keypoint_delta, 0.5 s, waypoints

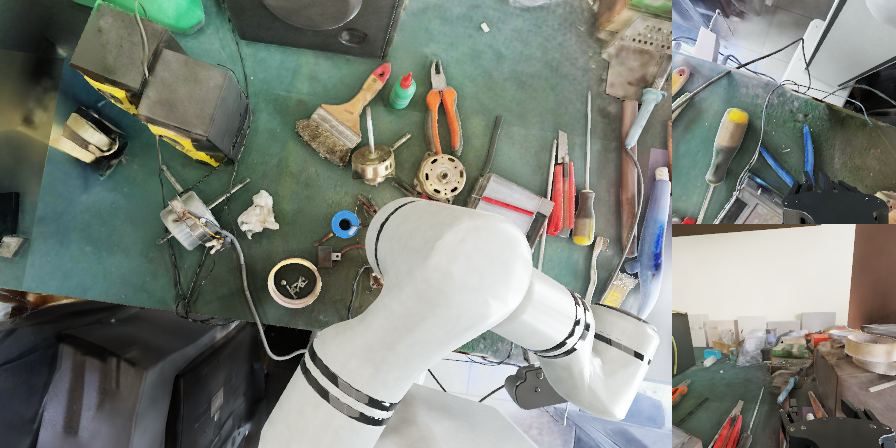R 599 544 1, 6 27 96, 100 0 -6, 64. L 242 647 -98, 0 100 0, -98 0 -17, 18. Camera 692, 2 100 4, 100 -2 0

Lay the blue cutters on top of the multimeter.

L500534500495500501504501500
